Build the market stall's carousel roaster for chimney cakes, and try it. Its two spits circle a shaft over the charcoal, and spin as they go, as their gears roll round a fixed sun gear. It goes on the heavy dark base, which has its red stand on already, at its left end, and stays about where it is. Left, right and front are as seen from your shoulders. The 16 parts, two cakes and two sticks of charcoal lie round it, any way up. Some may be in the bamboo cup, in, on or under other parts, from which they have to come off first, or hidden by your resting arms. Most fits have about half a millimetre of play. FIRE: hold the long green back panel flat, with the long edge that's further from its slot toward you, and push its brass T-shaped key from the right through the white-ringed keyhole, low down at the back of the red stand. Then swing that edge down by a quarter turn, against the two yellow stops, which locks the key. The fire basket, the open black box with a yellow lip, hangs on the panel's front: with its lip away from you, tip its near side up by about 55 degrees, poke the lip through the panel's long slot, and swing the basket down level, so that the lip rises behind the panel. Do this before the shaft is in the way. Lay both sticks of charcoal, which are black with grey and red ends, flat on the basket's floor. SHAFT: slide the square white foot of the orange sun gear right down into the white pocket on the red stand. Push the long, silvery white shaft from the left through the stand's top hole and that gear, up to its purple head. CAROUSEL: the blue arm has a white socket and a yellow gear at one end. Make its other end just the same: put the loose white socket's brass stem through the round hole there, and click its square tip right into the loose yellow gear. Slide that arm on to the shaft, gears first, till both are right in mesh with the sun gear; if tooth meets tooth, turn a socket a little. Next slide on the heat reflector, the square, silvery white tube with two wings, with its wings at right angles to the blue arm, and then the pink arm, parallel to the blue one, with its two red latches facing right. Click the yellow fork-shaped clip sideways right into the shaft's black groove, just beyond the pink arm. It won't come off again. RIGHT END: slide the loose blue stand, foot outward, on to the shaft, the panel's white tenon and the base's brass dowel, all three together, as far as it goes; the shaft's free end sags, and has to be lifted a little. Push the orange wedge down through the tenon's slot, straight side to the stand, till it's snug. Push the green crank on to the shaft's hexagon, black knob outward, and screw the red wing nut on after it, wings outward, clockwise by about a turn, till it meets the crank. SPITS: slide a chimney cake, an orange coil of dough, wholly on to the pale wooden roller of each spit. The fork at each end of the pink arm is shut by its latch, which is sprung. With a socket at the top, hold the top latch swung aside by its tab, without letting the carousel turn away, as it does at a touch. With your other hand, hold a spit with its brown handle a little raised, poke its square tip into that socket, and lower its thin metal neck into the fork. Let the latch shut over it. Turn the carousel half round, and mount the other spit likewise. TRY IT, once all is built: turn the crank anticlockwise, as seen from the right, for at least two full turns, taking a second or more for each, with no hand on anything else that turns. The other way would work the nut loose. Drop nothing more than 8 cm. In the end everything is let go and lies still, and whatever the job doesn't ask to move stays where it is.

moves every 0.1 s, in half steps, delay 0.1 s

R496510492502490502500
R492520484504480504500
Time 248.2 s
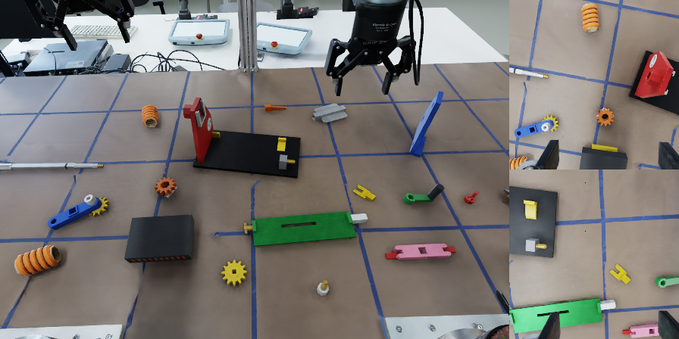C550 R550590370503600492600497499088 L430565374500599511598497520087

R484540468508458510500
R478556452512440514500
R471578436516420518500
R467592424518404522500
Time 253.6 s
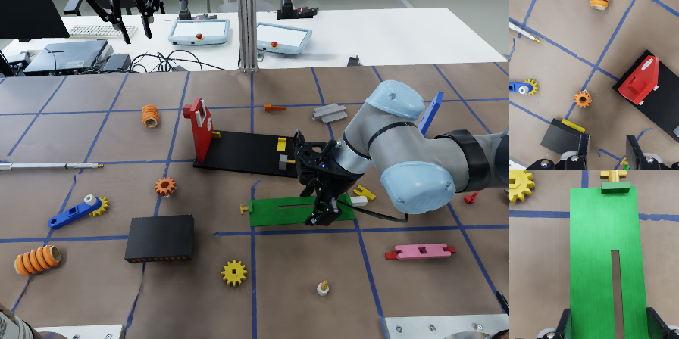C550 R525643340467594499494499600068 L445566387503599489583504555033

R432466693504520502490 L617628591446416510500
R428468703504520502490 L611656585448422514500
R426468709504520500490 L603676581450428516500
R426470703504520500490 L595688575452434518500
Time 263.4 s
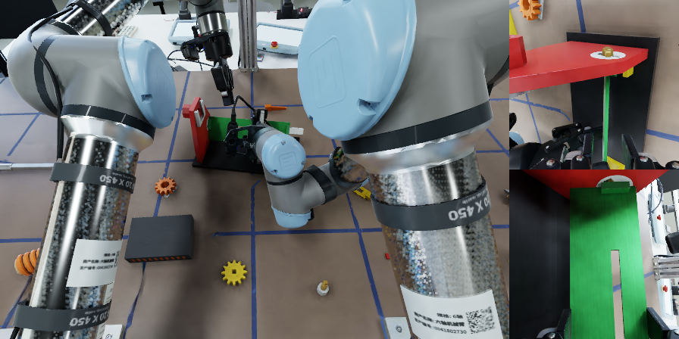C550 R495641404479553582508417555068 L480626414517580442513556582029

L530544466
L528548464
L524550462
L518544466
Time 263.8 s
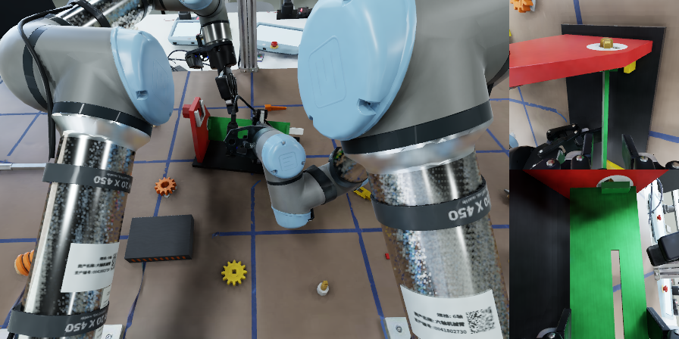C550 R495641404479553582508417555068 L482631410518580443513555582029

L514538470
L508526480
L506516488
L504508494500500498470
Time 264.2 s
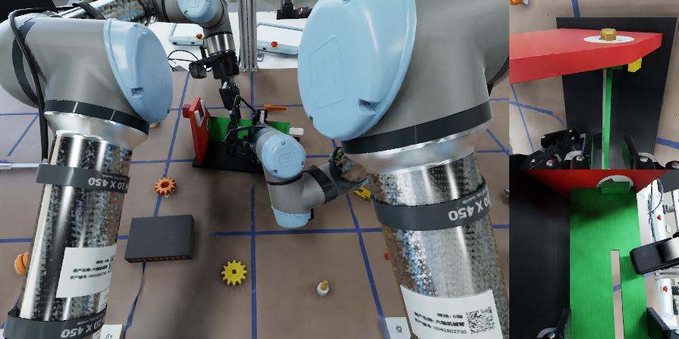C550 R495641404479553582508417555068 L484636407518580443513555582029

L502502496500500498470
L502500498500500498470
hold
L500500500502500500483
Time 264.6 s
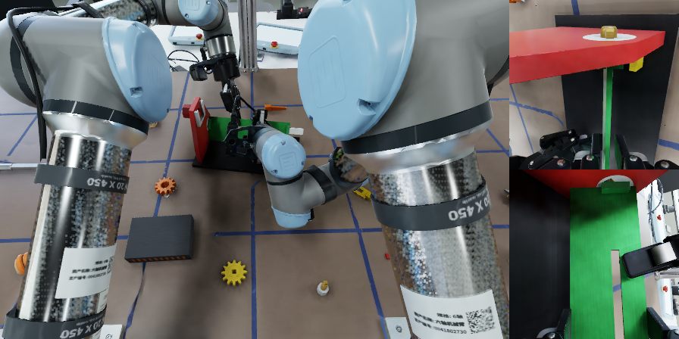C550 R495641404479553582508417555068 L485637406518580443514555582011

L500500502502500500495
L500500502502500500495
L500500502500500500495
hold
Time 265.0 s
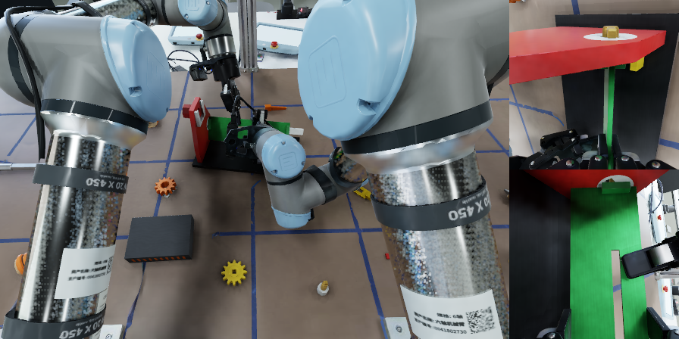C550 R495641404479553582508417555068 L485637406518580443514555582005

hold
R500502500500500500514
R500502498500500500509
R500502498500500500509
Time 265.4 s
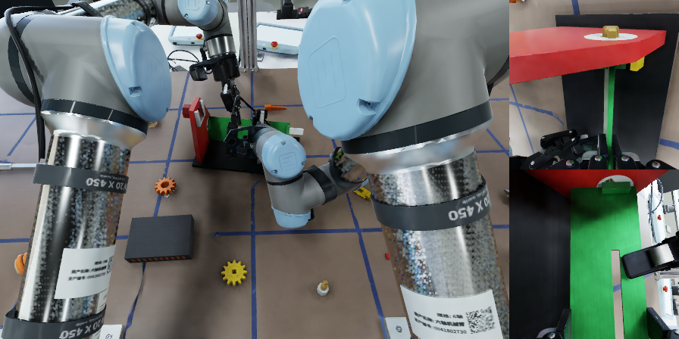C550 R495641404479553582508417555068 L485636406518580443514555582005

R500502498500500500509
R500502500500500500507
hold
R504490490
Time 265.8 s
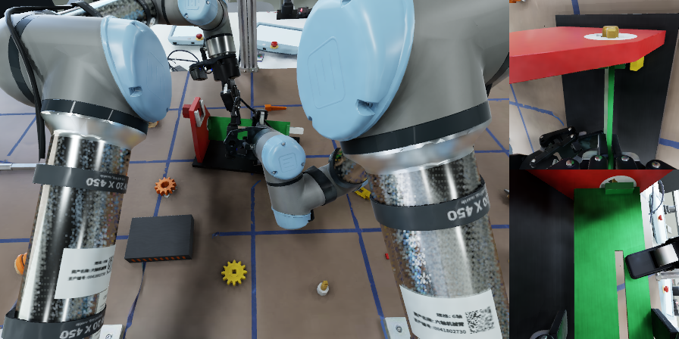C550 R494641404479553582508417555076 L485636406518580443514555582005

R508482478
R512474462
R514464450
R512462450
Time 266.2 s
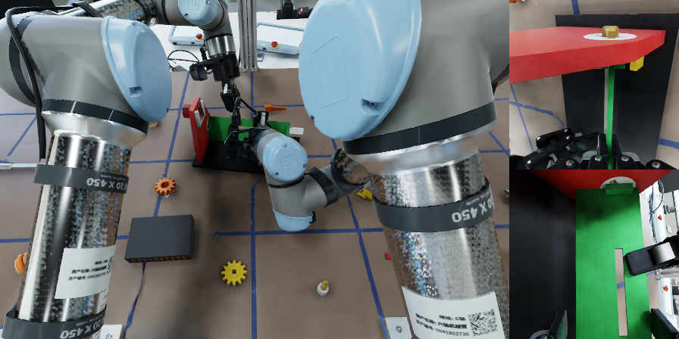C550 R495640401479553582507417555077 L485636406518580443514555582005

R512464452
R508472466
R506480478
R504486488
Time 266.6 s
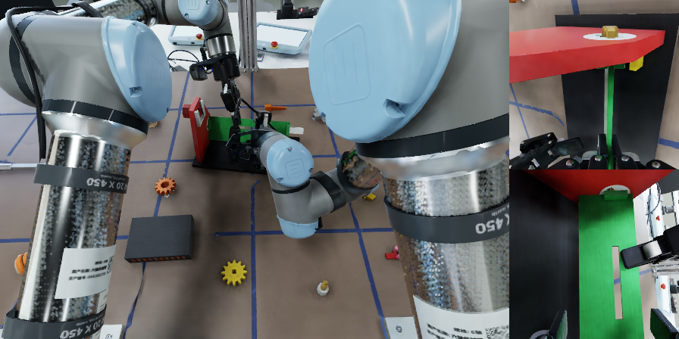C550 R497636395479553582507417555077 L485636406518580443514555582005

R502490494
R500492498
R500494500
hold
